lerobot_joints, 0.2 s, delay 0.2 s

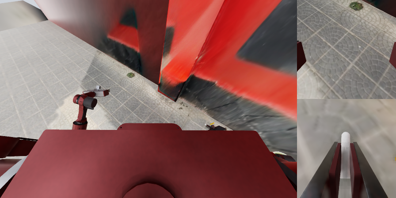R joints 109 -53 -89 -7 -67 -51 58, 355 -692 31, 66 21 -72, 34 -94 3, 9. L joints -89 -88 109 -129 14 82 -17, 567 422 447, 75 2 -67, 2 -100 0, 92. Torso joints 158. Base. Camera 96 -1 1049, 53 1 -84, 1 -100 -1
{"right_j1.pos": 108.7, "right_j2.pos": -52.8, "right_j3.pos": -88.6, "right_j4.pos": -6.8, "right_j5.pos": -66.8, "right_j6.pos": -51.5, "right_j7.pos": 58.4, "right_grip.pos": 9, "left_j1.pos": -89.3, "left_j2.pos": -87.8, "left_j3.pos": 108.6, "left_j4.pos": -129.0, "left_j5.pos": 13.6, "left_j6.pos": 81.7, "left_j7.pos": -17.2, "left_grip.pos": 100, "t1.pos": 157.9, "forward.pos": 0.0, "left.pos": 0.0, "turn_left.pos": 0.0}

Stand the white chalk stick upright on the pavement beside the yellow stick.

{"right_j1.pos": 103.8, "right_j2.pos": -52.5, "right_j3.pos": -96.3, "right_j4.pos": -19.5, "right_j5.pos": -62.3, "right_j6.pos": -47.4, "right_j7.pos": 69.0, "right_grip.pos": 0, "left_j1.pos": -88.8, "left_j2.pos": -87.8, "left_j3.pos": 108.5, "left_j4.pos": -128.4, "left_j5.pos": 13.6, "left_j6.pos": 80.8, "left_j7.pos": -17.2, "left_grip.pos": 100, "t1.pos": 168.1, "forward.pos": 0.1, "left.pos": 0.1, "turn_left.pos": 0.1}
